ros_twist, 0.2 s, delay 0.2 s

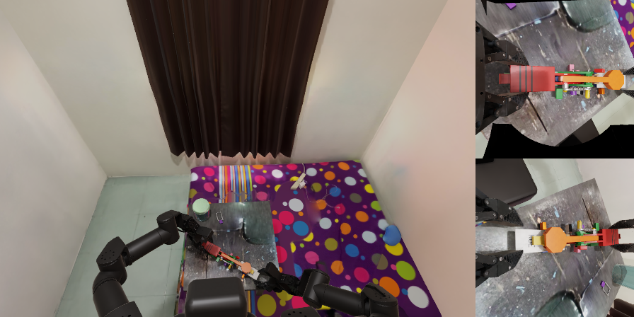R 296 -180 35, 32 58 -75, 87 -49 -2, 43. L 431 78 58, -19 -41 -89, -89 45 -2, 48. Camera -40 -46 1335, 65 -2 -76, 0 -100 2

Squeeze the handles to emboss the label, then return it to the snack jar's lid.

right_twist: {linear: {x: -0.003, y: -0.008, z: 0.002}, angular: {x: 0.02, y: -0.01, z: 0.00}}
right_gripper: {position: 0.000}
left_twist: {linear: {x: -0.003, y: -0.002, z: -0.003}, angular: {x: 0.00, y: 0.00, z: 0.00}}
left_gripper: {position: 0.003}
